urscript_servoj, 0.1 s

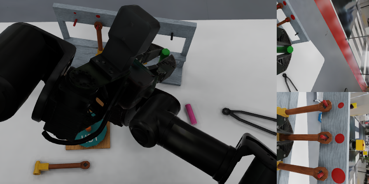R joints -43 -11 67 -77 -60 8 -57, 627 22 111, 91 0 -42, -1 -100 -2, 12. L joints -70 35 -53 -127 118 52 64, 440 -69 383, 62 -55 -55, -68 -73 -4, 15. Camera 147 2 865, 41 -4 -91, -2 -100 3
servoj([-0.7559, -0.2007, 1.1653, -1.3391, -1.0559, 0.1335, -1.0004]) # right
rq_move(222) # right
servoj([-1.2231, 0.6085, -0.9313, -2.2186, 2.0583, 0.9121, 1.1139]) # left
rq_move(216) # left

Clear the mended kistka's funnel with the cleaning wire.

rq_move(173) # right
servoj([-1.2231, 0.6073, -0.9313, -2.2170, 2.0583, 0.9134, 1.1139]) # left
rq_move(255) # left
